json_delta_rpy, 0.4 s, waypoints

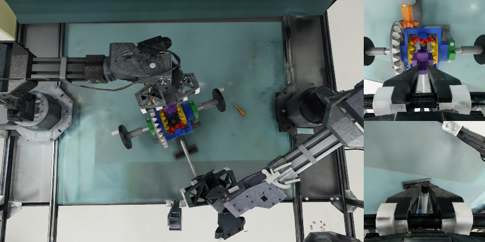R -234 -71 113, 12 27 -96, -37 91 21, 13. L -13 13 209, -6 0 -100, 36 -93 -2, 11. Camera -161 -10 797, 16 -2 -99, -2 -100 2

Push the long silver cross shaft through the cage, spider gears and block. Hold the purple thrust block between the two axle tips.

{"right": {"position": {"x": 0.0, "y": 0.0, "z": 0.3}, "grip": 0.00}, "left": {"position": {"x": -13.6, "y": -4.5, "z": -11.2}, "rotation": {"roll": -0.8, "pitch": 0.0, "yaw": 0.4}, "grip": 0.00}}
